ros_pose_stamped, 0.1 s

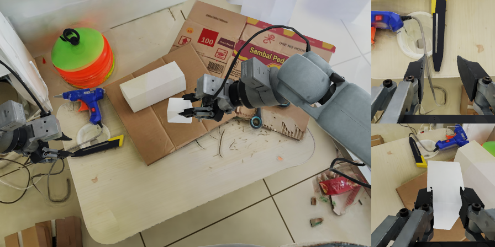R 473 22 130, 14 81 -58, 99 -17 0, 23. L 433 279 73, 8 -45 -89, -98 -18 0, 36. Camera 131 47 982, 34 -4 -94, -13 -99 0
right_pose: {position: {x: 0.4734, y: 0.0225, z: 0.1298}, orientation: {x: -0.679, y: -0.572, z: -0.353, w: 0.296}}
right_gripper: {position: 0.0226}
left_pose: {position: {x: 0.4334, y: 0.2795, z: 0.0728}, orientation: {x: 0.748, y: -0.621, z: 0.180, w: 0.150}}
left_gripper: {position: 0.0364}

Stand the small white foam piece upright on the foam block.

right_pose: {position: {x: 0.5164, y: 0.0438, z: 0.1515}, orientation: {x: -0.650, y: -0.604, z: -0.339, w: 0.312}}
right_gripper: {position: 0.0000}
left_pose: {position: {x: 0.4332, y: 0.2792, z: 0.0728}, orientation: {x: 0.748, y: -0.621, z: 0.180, w: 0.150}}
left_gripper: {position: 0.0379}
